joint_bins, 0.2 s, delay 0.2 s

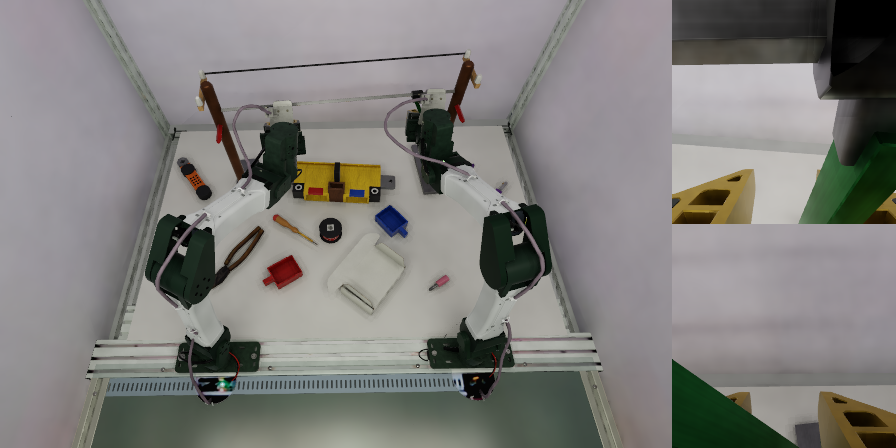R joints 15 102 76 12 17 4, 544 -214 257, 97 -4 -23, -4 -100 1, 32. L joints -28 102 77 10 -33 -7, 509 142 264, 97 10 -22, 10 -99 -2, 30. Camera -172 10 950, 50 0 -87, -1 -100 -1

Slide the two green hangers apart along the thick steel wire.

128 128 128 128 127 127 83 128 128 127 130 128 128 83
